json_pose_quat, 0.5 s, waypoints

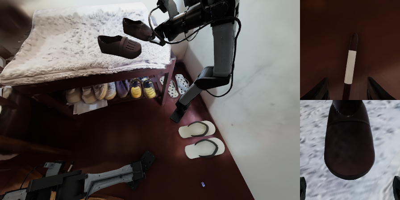R 242 -216 502, 83 5 -56, 6 -100 0, 98. L 322 499 16, 23 -40 -89, -85 -53 2, 43. Camera -21 189 750, 30 -42 -86, -79 -61 1
{"right": {"position": [0.242, -0.216, 0.502], "rotation": [0.015, -0.882, -0.026, -0.470], "gripper": 0.098}, "left": {"position": [0.322, 0.499, 0.016], "rotation": [0.124, 0.852, -0.467, 0.202], "gripper": 0.043}}

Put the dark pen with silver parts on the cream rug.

{"left": {"position": [0.321, 0.499, 0.012], "rotation": [0.124, 0.852, -0.468, 0.200], "gripper": 0.037}}
